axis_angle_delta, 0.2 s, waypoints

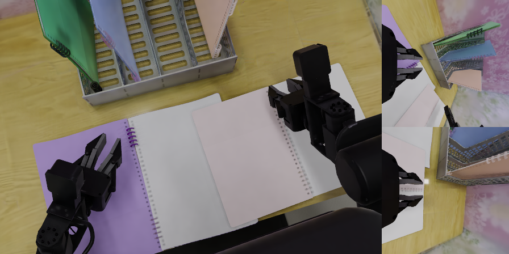R 324 -215 94, 62 5 -78, 8 -100 0, 32. L 309 142 116, 73 -50 -48, -56 -83 2, 23. Camera 154 27 839, 20 -6 -98, -28 -96 0

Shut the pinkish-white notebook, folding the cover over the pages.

right position: -0.1 0.7 -1.7; rotation: 0.25 0.77 -0.59 1.6; gripper: 3.2
left position: -0.7 -3.1 -1.5; rotation: -0.25 -0.33 -0.91 3.7; gripper: 1.1
